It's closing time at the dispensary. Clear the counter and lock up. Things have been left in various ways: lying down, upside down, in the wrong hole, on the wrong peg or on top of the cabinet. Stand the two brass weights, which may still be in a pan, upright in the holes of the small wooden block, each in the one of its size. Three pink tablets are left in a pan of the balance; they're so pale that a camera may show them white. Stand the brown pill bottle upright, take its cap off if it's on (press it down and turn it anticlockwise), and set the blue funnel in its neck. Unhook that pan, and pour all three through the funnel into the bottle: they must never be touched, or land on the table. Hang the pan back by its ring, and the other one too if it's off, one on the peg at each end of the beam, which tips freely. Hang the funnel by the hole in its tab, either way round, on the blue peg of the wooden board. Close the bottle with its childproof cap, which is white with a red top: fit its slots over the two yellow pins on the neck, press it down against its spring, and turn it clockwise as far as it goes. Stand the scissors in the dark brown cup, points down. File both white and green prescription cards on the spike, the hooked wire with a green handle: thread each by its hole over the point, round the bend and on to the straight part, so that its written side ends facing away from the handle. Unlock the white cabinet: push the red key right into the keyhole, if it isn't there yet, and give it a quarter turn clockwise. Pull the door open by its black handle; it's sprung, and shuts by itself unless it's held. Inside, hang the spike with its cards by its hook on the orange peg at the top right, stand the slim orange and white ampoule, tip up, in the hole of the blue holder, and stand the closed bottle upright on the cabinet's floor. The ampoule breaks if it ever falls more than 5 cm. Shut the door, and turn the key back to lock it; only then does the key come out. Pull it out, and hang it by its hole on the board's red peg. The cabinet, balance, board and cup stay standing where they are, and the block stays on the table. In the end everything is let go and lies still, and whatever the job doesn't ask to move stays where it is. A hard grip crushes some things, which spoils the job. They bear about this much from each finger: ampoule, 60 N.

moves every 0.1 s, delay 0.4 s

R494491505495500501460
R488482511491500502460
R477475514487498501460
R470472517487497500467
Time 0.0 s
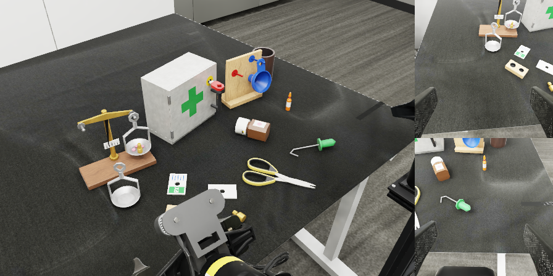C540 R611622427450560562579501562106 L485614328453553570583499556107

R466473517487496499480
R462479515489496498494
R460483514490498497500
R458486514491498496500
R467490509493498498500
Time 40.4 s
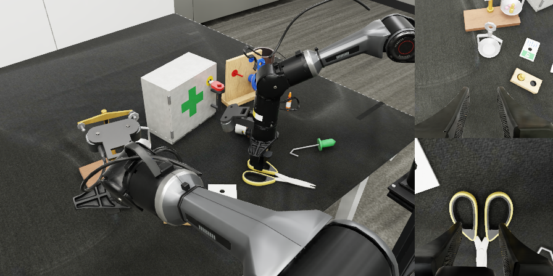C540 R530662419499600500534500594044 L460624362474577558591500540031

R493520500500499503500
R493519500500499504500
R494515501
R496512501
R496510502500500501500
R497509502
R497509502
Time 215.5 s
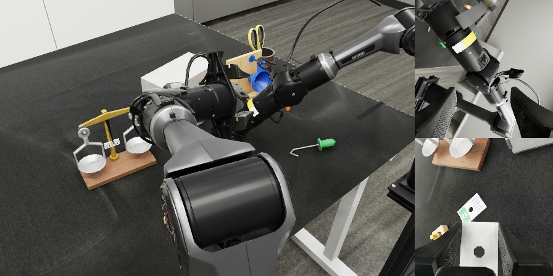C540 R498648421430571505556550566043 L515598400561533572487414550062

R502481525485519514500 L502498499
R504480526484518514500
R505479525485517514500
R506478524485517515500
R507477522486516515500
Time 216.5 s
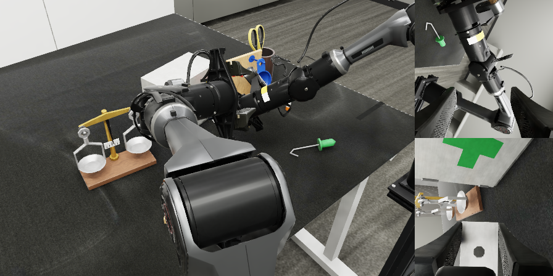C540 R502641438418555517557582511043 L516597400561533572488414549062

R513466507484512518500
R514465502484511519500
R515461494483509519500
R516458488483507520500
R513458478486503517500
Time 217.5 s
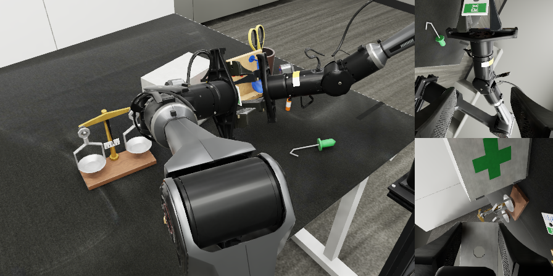C540 R513620438407529523517589457043 L516597400561533572488414549062

R506476473497495507500
R506479476497495506500
R505484483498496504500
R504486487498497503500
R504488487499497503500
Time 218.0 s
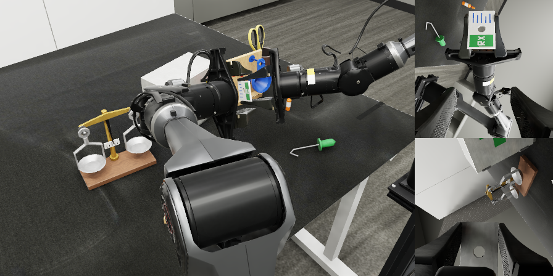C540 R516613427404523516513587452043 L516597400561533572488414549062

R504489488500497503500
R503489489500497503500
R503489490500498502500
R503489490500498502500
R503489491501498502500
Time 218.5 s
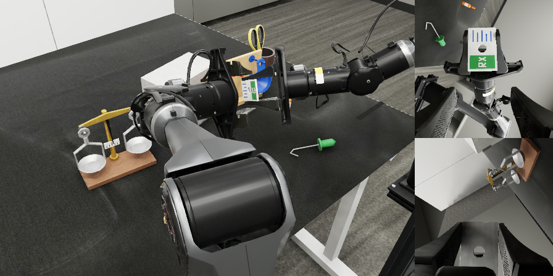C540 R517609420403520510513586450043 L516597400561532572488414549062

R502490494500498503500
R502491497
R502492498
R502492499
R501492500
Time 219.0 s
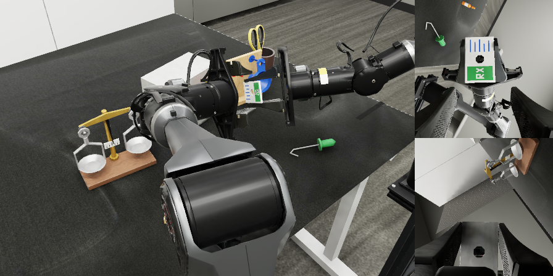C540 R518607417402520507514586450043 L516597400561532572488414549062

R501492500
R501493500
R500495500
R500497500
R500498500
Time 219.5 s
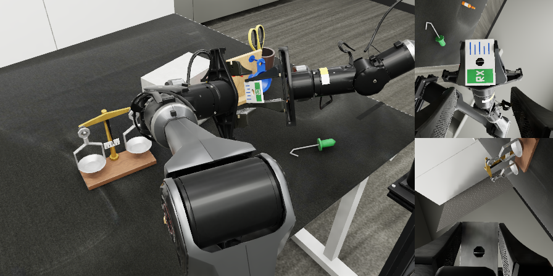C540 R518607416402519506514585450043 L516597400561532572488414549062

hold
hold
hold
hold
L504499506
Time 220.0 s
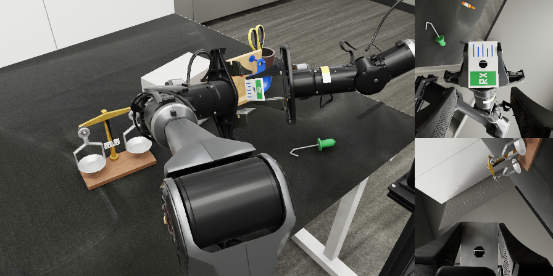C540 R518605416402518506512586450043 L516597400561532572488414549062

L508498512500499498500
L510500516501499499500
L508503519
L504503516
L502503514
L502503513
L502504512
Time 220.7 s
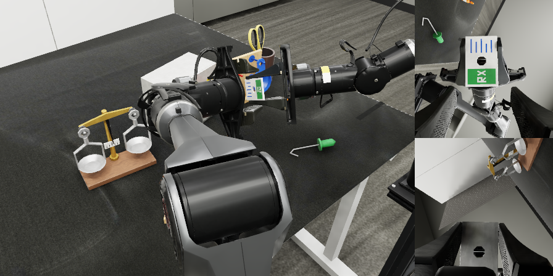C540 R518605416402518506512586450043 L521597402563532571487414550062

L502504512
L501503510
L499504508500499501500
L497506505499499502500
L497505504
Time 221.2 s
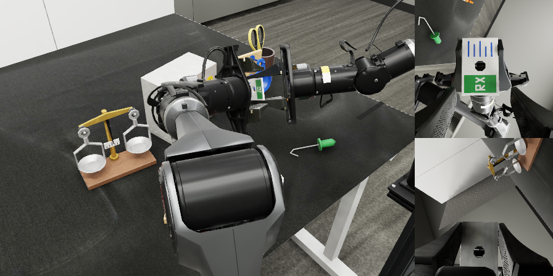C540 R518605416402518506512586450043 L523598405563532571487414550062

L497504504
L497504504
L497504504
L497504504
L497504504
L497503504
L498502503
hold
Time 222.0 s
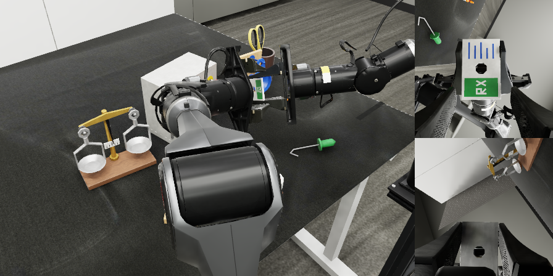C540 R519605416402518506512586450043 L524599406562532571487414550062

hold
hold
hold
L500500500500500500477
L500500500500500500477
